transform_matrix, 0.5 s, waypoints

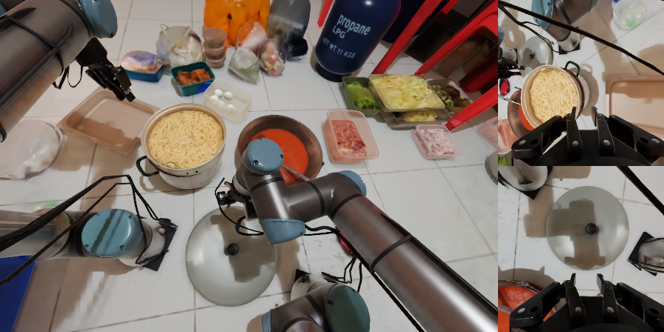R 195 38 148, -3 11 -99, -50 86 11, 49. L 359 461 289, -3 -34 -94, 8 94 -34, 36. Camera 2 14 773, 47 3 -88, 29 -95 12
right matrix: -0.865 -0.501 -0.027 0.195 -0.501 0.858 0.112 0.038 -0.033 0.110 -0.993 0.148; gripper: 0.049
left matrix: -0.997 0.075 -0.032 0.359 0.082 0.938 -0.336 0.461 0.005 -0.338 -0.941 0.289; gripper: 0.036

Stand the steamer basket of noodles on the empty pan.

right matrix: -1.000 -0.005 0.001 0.351 -0.004 0.940 0.342 0.117 -0.003 0.342 -0.940 0.266; gripper: 0.036
left matrix: -1.000 -0.001 -0.004 0.352 0.000 0.941 -0.340 0.438 0.005 -0.340 -0.941 0.254
